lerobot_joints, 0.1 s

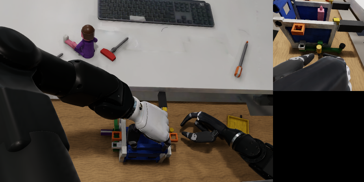R joints -25 -29 47 18 9 8 -3, 431 -67 -63, 0 87 -50, 100 3 6, 19, tips -22 94 166, -23 135 174, -27 102 120, -46 104 116, -64 103 111. L joints -82 34 -113 -2 24 -15 6, 327 55 22, -13 -1 -99, 1 -100 1, 64, tips -6 78 167, -6 156 177, 7 99 121, 26 105 118, 44 109 116. Camera 8 192 713, 57 -13 -81, -2 -99 14
{"right_j1.pos": -24.8, "right_j2.pos": -28.7, "right_j3.pos": 46.8, "right_j4.pos": 18.1, "right_j5.pos": 9.0, "right_j6.pos": 8.3, "right_j7.pos": -3.4, "right_grip.pos": 20, "right_thumb_x.pos": -21.6, "right_thumb_y.pos": 93.9, "right_thumb_z.pos": 165.8, "right_index_x.pos": -22.7, "right_index_y.pos": 135.3, "right_index_z.pos": 173.9, "right_middle_x.pos": -27.0, "right_middle_y.pos": 101.9, "right_middle_z.pos": 120.4, "right_ring_x.pos": -45.6, "right_ring_y.pos": 104.1, "right_ring_z.pos": 115.9, "right_little_x.pos": -63.9, "right_little_y.pos": 102.5, "right_little_z.pos": 111.1, "left_j1.pos": -81.5, "left_j2.pos": 33.9, "left_j3.pos": -112.8, "left_j4.pos": -2.5, "left_j5.pos": 23.5, "left_j6.pos": -14.8, "left_j7.pos": 5.7, "left_grip.pos": 69, "left_thumb_x.pos": -6.5, "left_thumb_y.pos": 77.6, "left_thumb_z.pos": 166.7, "left_index_x.pos": -6.3, "left_index_y.pos": 155.9, "left_index_z.pos": 176.6, "left_middle_x.pos": 6.6, "left_middle_y.pos": 99.2, "left_middle_z.pos": 121.5, "left_ring_x.pos": 25.7, "left_ring_y.pos": 105.5, "left_ring_z.pos": 118.1, "left_little_x.pos": 44.3, "left_little_y.pos": 108.6, "left_little_z.pos": 115.6}

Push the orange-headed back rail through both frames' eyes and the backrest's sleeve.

{"right_j1.pos": -24.8, "right_j2.pos": -28.7, "right_j3.pos": 46.8, "right_j4.pos": 18.1, "right_j5.pos": 9.0, "right_j6.pos": 8.3, "right_j7.pos": -3.4, "right_grip.pos": 25, "right_thumb_x.pos": -21.6, "right_thumb_y.pos": 94.4, "right_thumb_z.pos": 165.6, "right_index_x.pos": -22.6, "right_index_y.pos": 134.5, "right_index_z.pos": 173.6, "right_middle_x.pos": -27.0, "right_middle_y.pos": 101.9, "right_middle_z.pos": 120.4, "right_ring_x.pos": -45.6, "right_ring_y.pos": 104.1, "right_ring_z.pos": 115.9, "right_little_x.pos": -63.9, "right_little_y.pos": 102.5, "right_little_z.pos": 111.1, "left_j1.pos": -82.1, "left_j2.pos": 32.2, "left_j3.pos": -115.1, "left_j4.pos": 1.2, "left_j5.pos": 21.8, "left_j6.pos": -17.6, "left_j7.pos": 8.9, "left_grip.pos": 21, "left_thumb_x.pos": -6.5, "left_thumb_y.pos": 77.3, "left_thumb_z.pos": 166.7, "left_index_x.pos": -6.3, "left_index_y.pos": 155.9, "left_index_z.pos": 176.6, "left_middle_x.pos": 6.6, "left_middle_y.pos": 99.2, "left_middle_z.pos": 121.5, "left_ring_x.pos": 25.7, "left_ring_y.pos": 105.5, "left_ring_z.pos": 118.1, "left_little_x.pos": 44.3, "left_little_y.pos": 108.6, "left_little_z.pos": 115.7}
